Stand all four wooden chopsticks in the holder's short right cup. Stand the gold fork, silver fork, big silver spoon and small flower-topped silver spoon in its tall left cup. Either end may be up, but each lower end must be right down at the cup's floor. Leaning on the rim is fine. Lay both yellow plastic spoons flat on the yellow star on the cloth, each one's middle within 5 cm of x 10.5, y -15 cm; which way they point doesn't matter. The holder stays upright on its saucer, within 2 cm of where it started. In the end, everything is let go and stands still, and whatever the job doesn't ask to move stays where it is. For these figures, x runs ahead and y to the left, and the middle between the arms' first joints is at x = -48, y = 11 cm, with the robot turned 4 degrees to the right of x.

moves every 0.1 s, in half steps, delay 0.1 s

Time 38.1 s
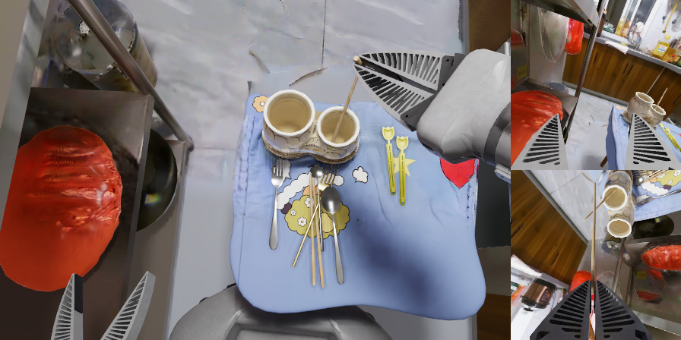C576 R523619307442554561443527422005e618572185 L435661244508538592596471504119e438605084

R513498537487512537496
R513504533487510537496
R508514529487508537496
R508524525485508537496
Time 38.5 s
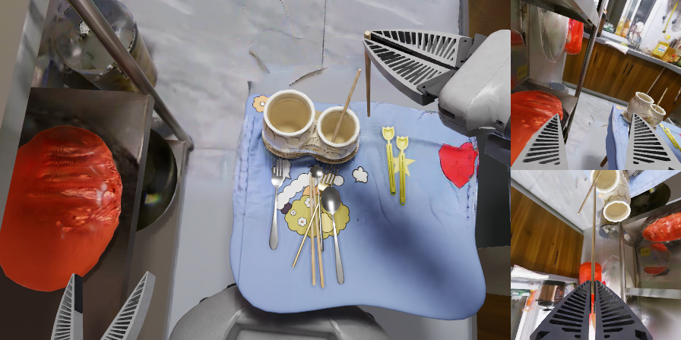C576 R526619315433542561433500426005e618577185 L435661244508538592596471504119e438605084

R506538520486506529496
R505550516490506523496
R503562510495504514496e493538507
R500574504
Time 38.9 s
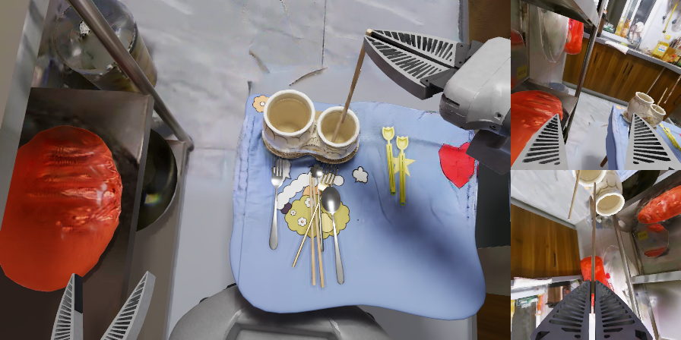C576 R527627319428533561432482429005e617582187 L435661244508538592596471504119e438605084

R500580500
R500576500
R500552502
R498550500
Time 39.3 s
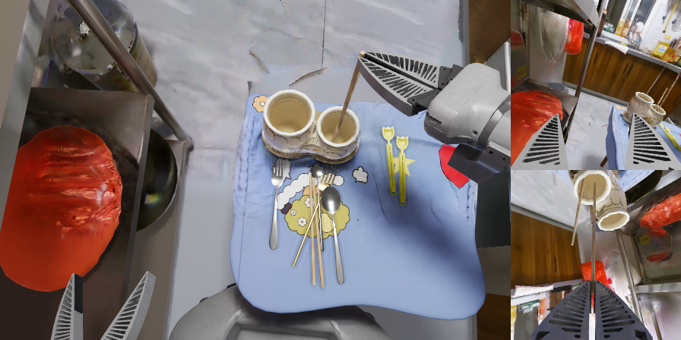C576 R528641319428533561432480430005e615588188 L435661244508538592596471504119e438605084

R498552502
R498554500
R498530502
R498524502
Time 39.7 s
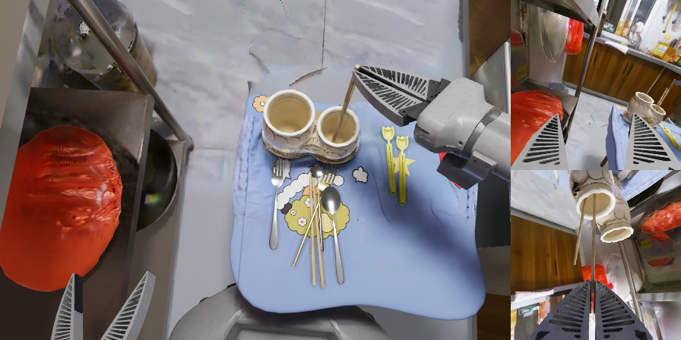C576 R527650319428533561432480430005e614592190 L435661244508538592596471504119e438605084

R500524502
R500526500
R500520502
R500516502
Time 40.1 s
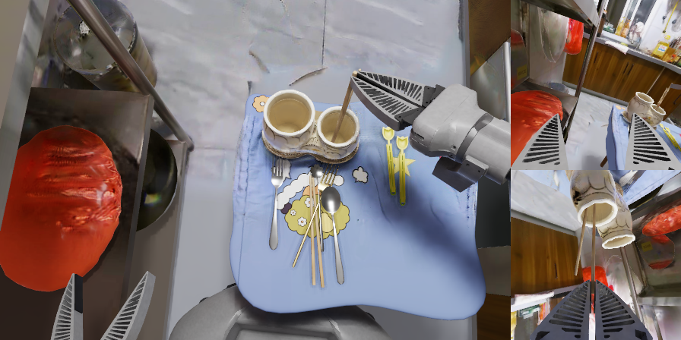C576 R527655319428533561432480430005e613594190 L435661244508538592596471504119e438605084

R500514502
R500512502
R500512502
R500512502
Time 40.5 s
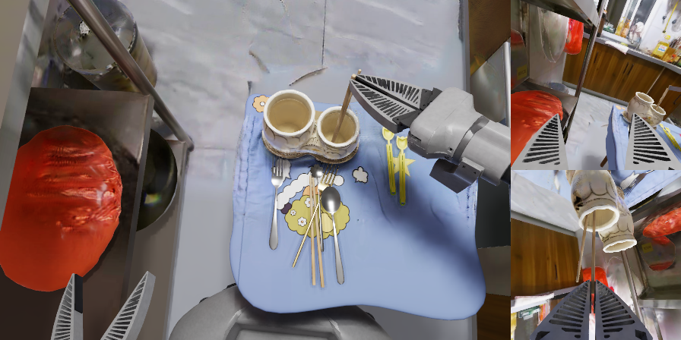C576 R527658319428533561432480430005e612595191 L435661244508538592596471504119e438605084

R500510502
R500504502
hold
hold
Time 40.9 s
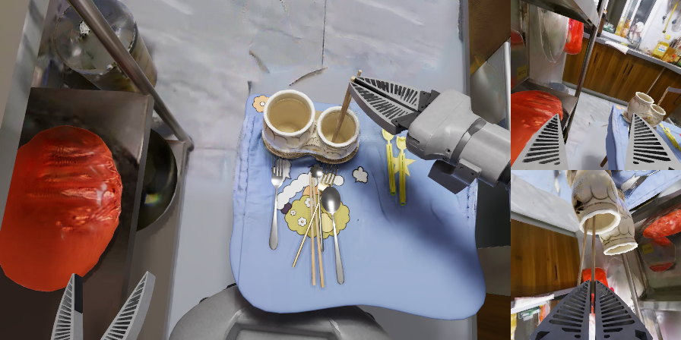C576 R527660319428533561432480430005e612596191 L435661244508538592596471504119e438605084

hold
hold
hold
hold
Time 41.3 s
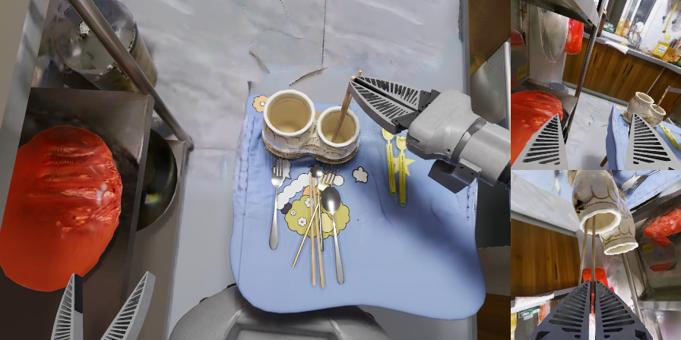C576 R527659319428532561432480430005e612596191 L435661244508538592596471504119e438605084

R500500500500500500514
R500500500500500500513
R507492491500498498510
R517484485502498494500
R532468477507498485500
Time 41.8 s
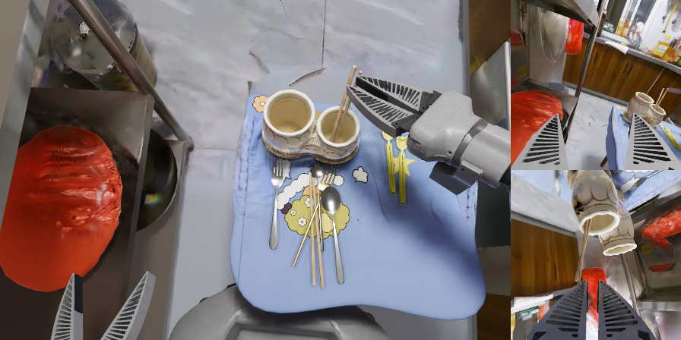C576 R528659318428533560432481429016e613595190 L435661244508538592596471504119e438605084

R544458472510496479500
R544458470514492473500
R540464469515492467500
R531472465515490467520
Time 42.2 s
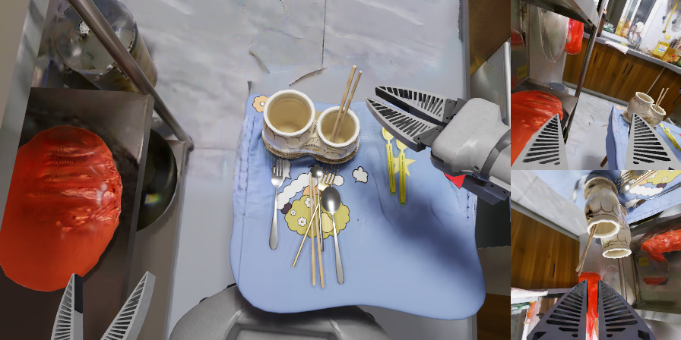C576 R534654310430541559435498424016e617589182 L435661244508538592596471504119e438605084

R527476464515488467520
R521488462515488467510
R517492463513488467500
R511500459513486467500
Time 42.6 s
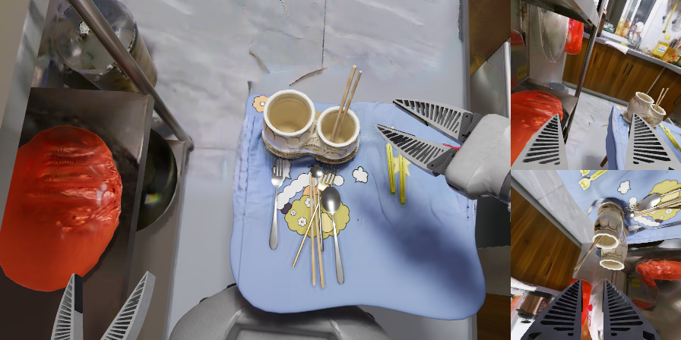C576 R538652302436551557446522419035e620586174 L435661244508538592596471504119e438605084

R507504457513486467500
R500514456512484469500
R498516456512484469500
R494522454512482469500
